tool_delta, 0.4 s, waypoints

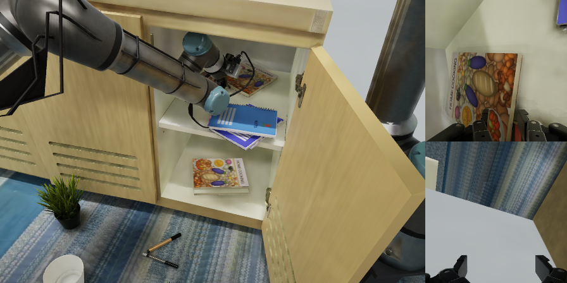R 764 136 783, -3 88 47, -100 1 -9, 88. L 98 521 1009, 40 68 61, -38 73 -57, 41. Camera 1006, 4 63 78, 100 -6 0

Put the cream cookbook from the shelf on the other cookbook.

L502502506500500500499
